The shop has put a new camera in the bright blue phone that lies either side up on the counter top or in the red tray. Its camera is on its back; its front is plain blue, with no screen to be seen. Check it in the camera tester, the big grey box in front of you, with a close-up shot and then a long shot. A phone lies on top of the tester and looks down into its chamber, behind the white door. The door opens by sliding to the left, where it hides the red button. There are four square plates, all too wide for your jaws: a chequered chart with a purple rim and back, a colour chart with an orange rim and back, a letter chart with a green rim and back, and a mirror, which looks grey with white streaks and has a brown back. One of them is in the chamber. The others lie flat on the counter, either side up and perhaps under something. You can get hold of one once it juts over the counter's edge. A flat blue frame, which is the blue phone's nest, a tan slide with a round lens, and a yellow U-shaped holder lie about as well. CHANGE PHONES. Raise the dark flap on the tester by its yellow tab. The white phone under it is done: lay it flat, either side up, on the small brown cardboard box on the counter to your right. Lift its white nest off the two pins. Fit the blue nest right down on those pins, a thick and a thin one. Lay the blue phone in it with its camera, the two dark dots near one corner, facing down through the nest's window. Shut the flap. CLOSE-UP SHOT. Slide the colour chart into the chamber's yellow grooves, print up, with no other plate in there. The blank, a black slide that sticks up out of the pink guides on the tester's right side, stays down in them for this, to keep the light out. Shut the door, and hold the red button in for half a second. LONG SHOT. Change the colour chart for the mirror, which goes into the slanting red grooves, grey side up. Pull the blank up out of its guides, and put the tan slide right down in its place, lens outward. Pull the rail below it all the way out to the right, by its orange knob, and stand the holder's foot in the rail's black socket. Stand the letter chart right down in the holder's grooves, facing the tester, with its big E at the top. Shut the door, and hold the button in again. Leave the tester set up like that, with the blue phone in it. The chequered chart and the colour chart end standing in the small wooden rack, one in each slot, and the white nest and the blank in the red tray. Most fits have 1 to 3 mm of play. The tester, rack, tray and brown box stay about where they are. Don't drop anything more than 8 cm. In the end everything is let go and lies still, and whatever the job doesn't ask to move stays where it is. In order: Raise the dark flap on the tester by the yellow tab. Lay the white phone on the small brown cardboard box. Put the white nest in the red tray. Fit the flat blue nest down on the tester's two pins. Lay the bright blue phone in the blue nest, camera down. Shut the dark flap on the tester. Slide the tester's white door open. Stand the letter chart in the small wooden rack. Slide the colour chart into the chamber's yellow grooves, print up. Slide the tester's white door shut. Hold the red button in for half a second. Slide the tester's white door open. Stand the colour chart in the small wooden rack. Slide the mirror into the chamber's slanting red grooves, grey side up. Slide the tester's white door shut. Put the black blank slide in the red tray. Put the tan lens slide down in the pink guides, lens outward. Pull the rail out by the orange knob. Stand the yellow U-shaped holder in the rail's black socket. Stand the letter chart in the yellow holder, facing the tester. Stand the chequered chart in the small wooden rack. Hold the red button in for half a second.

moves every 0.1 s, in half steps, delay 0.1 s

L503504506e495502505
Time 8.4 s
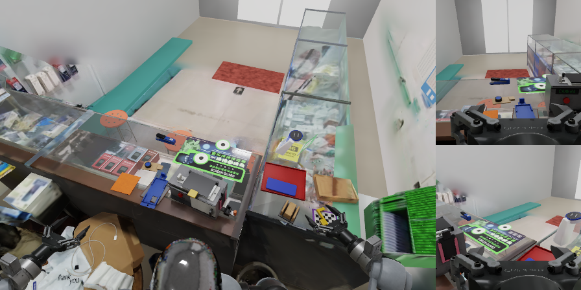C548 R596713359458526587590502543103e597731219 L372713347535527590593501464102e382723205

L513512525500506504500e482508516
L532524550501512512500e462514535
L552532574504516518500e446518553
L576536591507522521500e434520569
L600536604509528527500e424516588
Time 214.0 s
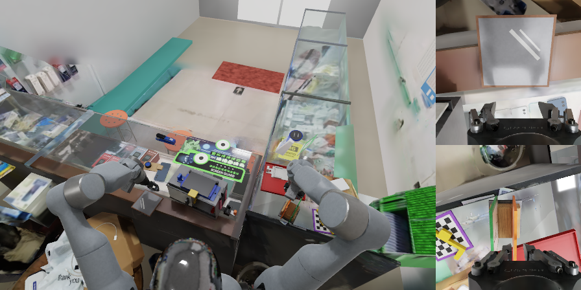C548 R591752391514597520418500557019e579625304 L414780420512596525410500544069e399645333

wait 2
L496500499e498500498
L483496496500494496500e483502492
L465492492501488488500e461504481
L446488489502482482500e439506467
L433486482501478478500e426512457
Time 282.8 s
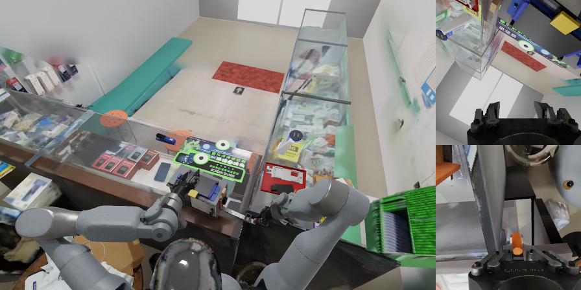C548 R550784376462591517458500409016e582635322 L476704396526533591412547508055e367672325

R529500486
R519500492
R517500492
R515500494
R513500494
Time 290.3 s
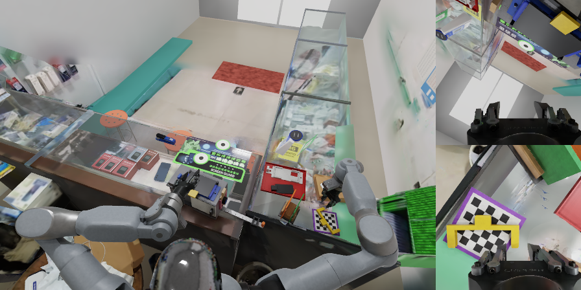C548 R639777393499600500467500594033e620677310 L476704396526533591412547508055e367672325

R502538498
R503534496
R504530498
R504530498
R502528500
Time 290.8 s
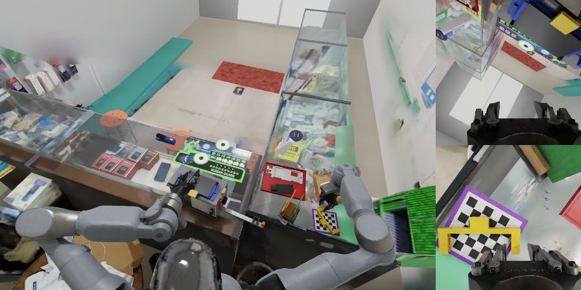C548 R639785393499600500467500594033e620679312 L476704396526533591412547508055e367672325

R502526500
R502516498500502498467
R504506498500502498467
R500502500500500500478
R500500500500500500486
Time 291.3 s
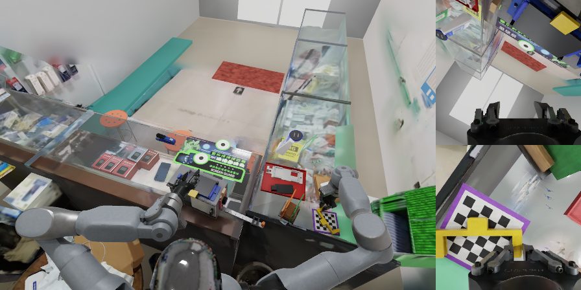C548 R640788393500600500467500595015e620680313 L476704396526533591412547508055e367672325

R500500500500500500486
R500500500500500500486
R500488500
R500474500
R498462502
R498458502
R498472502
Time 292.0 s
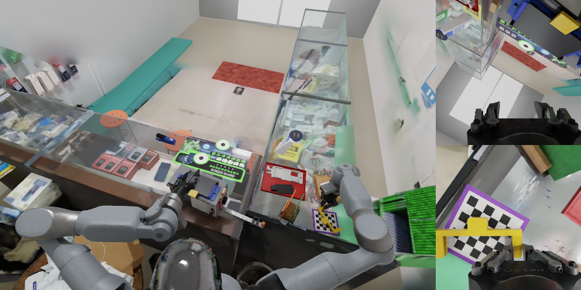C548 R640782392500600499468501595015e620679312 L476704396526533591412547508055e367672325

R498490502
hold
hold
R495496509504498500490e503502492
R488488532516494498490e509506479
R476472563532488498490e517512460
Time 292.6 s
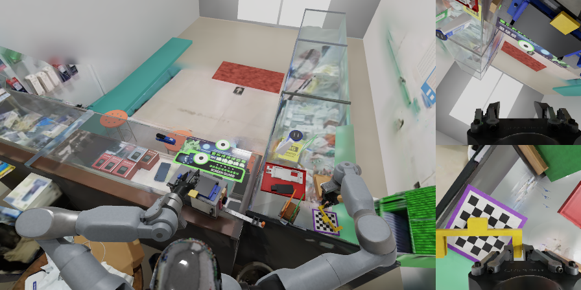C548 R640780395501600504466496594015e621679308 L476704396526533591412547508055e367672325

R461448592546482496490e524520447
R448418613558478495490e525530438
R435386623565474492490e522536437
R430360618567474492490e519540441
R428350598562476492490e516540450
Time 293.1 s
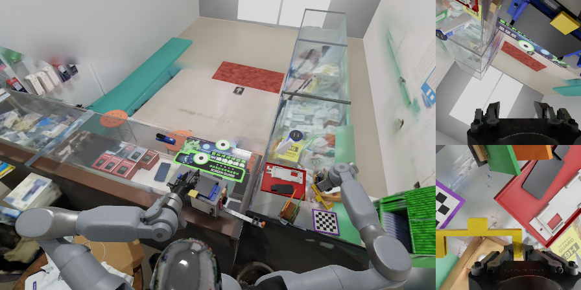C548 R629758423503585553447457573015e626685296 L476704396526533591412547508055e367672325

R440364570552482494490e511534462
R461410539534490496490e505522475
R482462514514496498490e503510490
R494490503
hold
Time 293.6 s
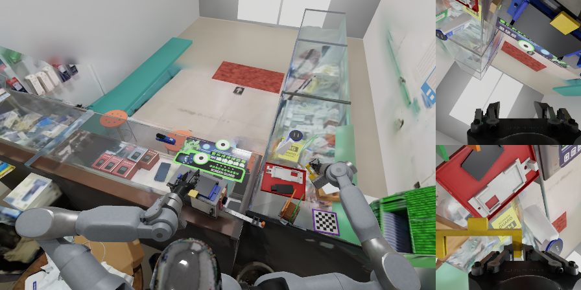C548 R621739433501569572440442555015e628691289 L476704396526533591412547508055e367672325

hold
hold
R498506500e500504498
R494514503506498497490e501512492
R489524505514496496490e504524481
R476534505520492496490e505536473
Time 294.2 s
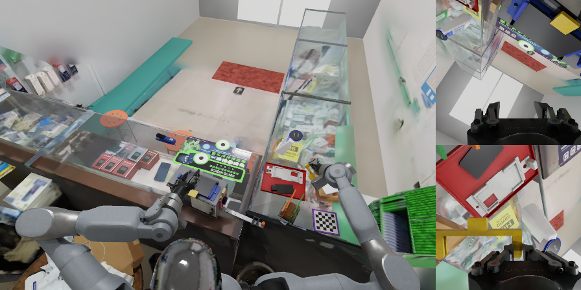C548 R620741434501565576438441551015e628694287 L476704396526533591412547508055e367672325

R462536505526488495490e504544467
R441538497530484494490e503550459
R420528488535478494490e500554452
R394514477539472493490e497558444
R370496462544468495490e493560440
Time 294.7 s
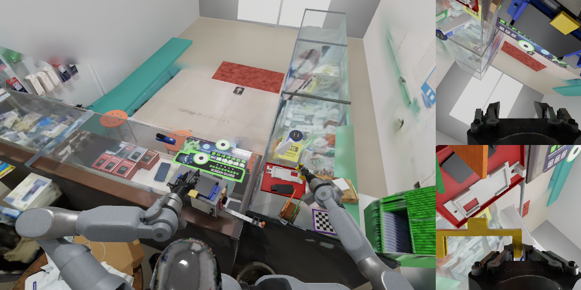C548 R605747433491539591427435520015e628706276 L476704396526533591412547508055e367672325

R348476442548464496490e490556437
R335462422550460496490e486552433
R330454400548458498490e482548434
R333442388546458498490e480542436
R346440380544460499490e479534442
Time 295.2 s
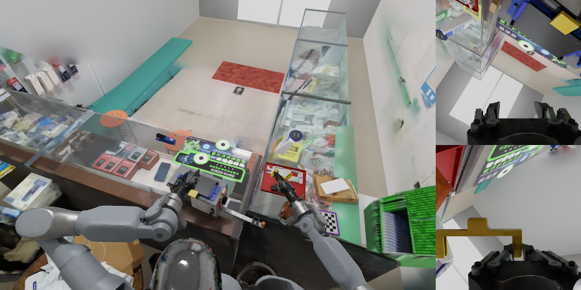C548 R565734413458498591426443464015e625718261 L476704396526533591412547508055e367672325

R364442382538466499490e479528448
R392452395532472498490e480522456
R419460415524478499490e486516467
R455478449514488500490e492508481
R481490478506496501490e497504492
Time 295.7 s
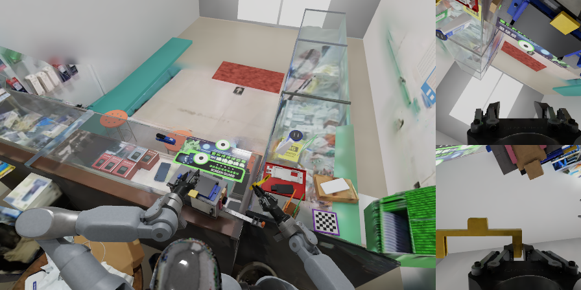C548 R540723391438477575437458435015e621724252 L476704396526533591412547508055e367672325

R495498495
hold
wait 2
R502506498504498498490e500500500
R507526489511494489490e498504498
R513558476517488476490e496508497
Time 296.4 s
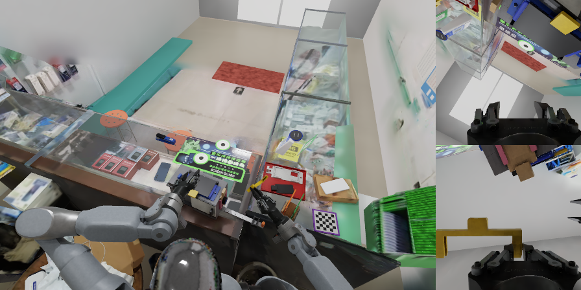C548 R539724388435475572438463431015e620724251 L476704396526533591412547508055e367672325

R517596460522482467490e495510495
R517632441519476459490e496512497
R517660425513470456490e493512495
R518662415507468459490e494514497
R521642423502474468490e496512497
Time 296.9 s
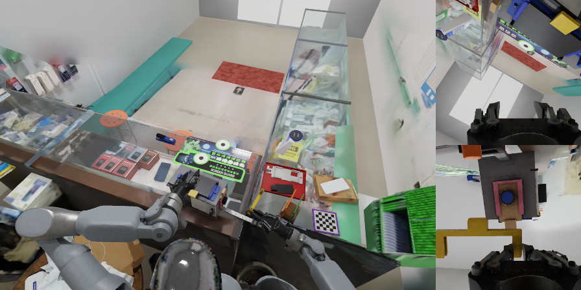C548 R539756369413493548452496412015e619727250 L476704396526533591412547508055e367672325

R518592449500484480490e498506498
R512538482499494492490e500502500
R506508499
R504500501
R502500502
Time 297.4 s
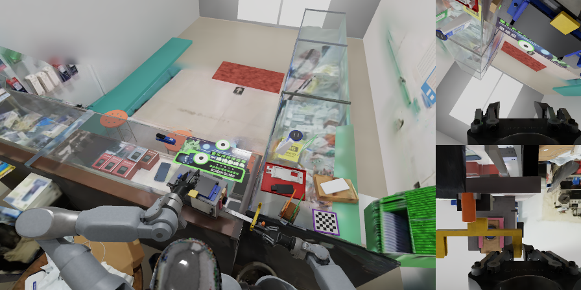C548 R541768363409500542458500409015e619728249 L476704396526533591412547508055e367672325

R502500504
R502500504
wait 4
R502508500
R504514500498502498490
R504520498e480532484
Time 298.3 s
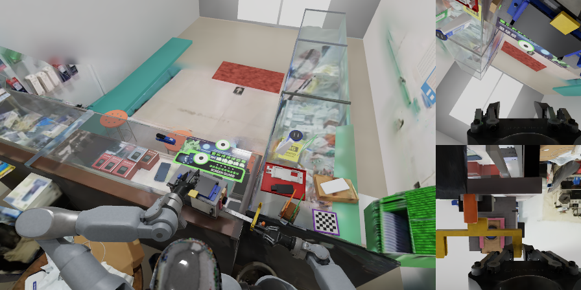C548 R542769363409501542458500409015e618729249 L476704396526533591412547508055e367672325

R502520498e475544481
R502508502
R500508502
R500512500
R500514498e481534490
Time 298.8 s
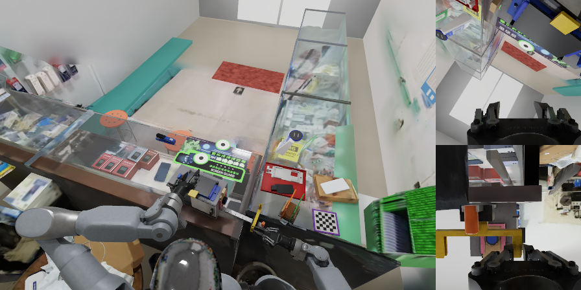C548 R542772363410501543457499410015e615734247 L476704396526533591412547508055e367672325

R500510498e476536487
R502506502
R502508500
R504510498
R504510498e483524492
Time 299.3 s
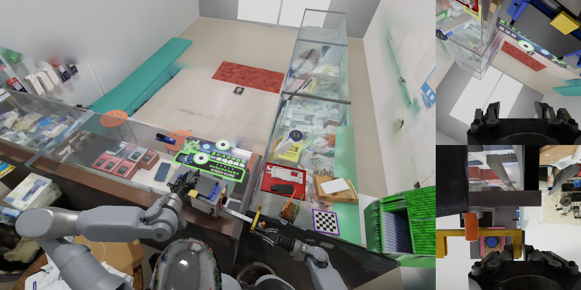C548 R542774363410501543457499410015e612739246 L476704396526533591412547508055e367672325

R502508500e485522492
R502506500
R502504500
R502504500
R502504500
R502504500
R502504500
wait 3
R502502500500500500520
R502502500500500500520
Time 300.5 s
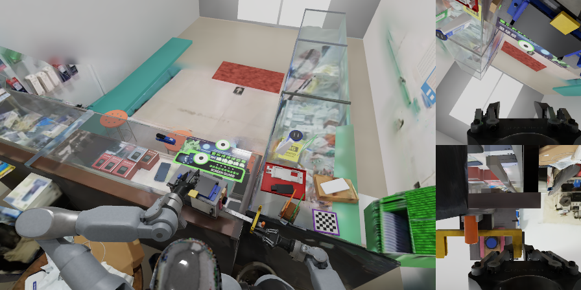C548 R543775363410502543457499410017e611741245 L476704396526533591412547508055e367672325

R500498500502500502517
R496494499502498502505
R496496500
hold
hold
